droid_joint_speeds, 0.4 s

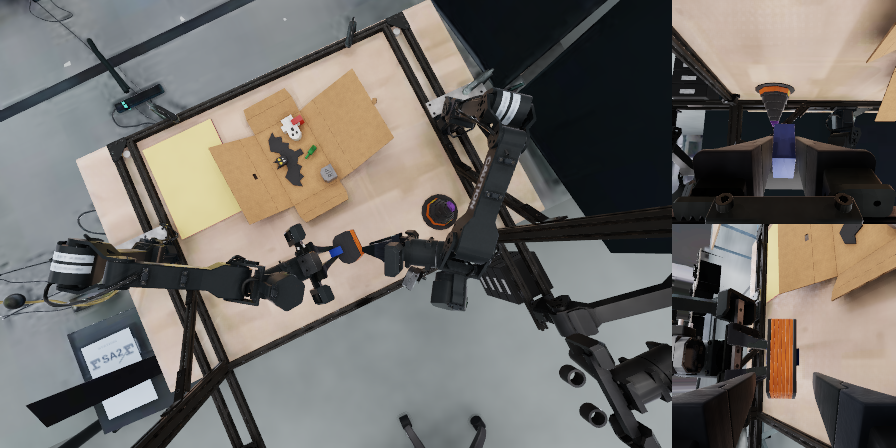R joints 51 116 97 -55 63 -34, -228 -68 208, 47 76 -44, 1 -51 -86, 42. L joints -34 100 64 1 -29 -19, -204 16 166, -1 -86 -51, 100 0 -1, 18. Camera -201 4 871, 8 -3 -100, -43 -90 -1

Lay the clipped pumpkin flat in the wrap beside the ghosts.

[0.01, -0.05, 0.03, -0.11, 0.00, 0.03, 0.47, 0.00, 0.00, 0.00, 0.00, 0.00, 0.00, 1.00]
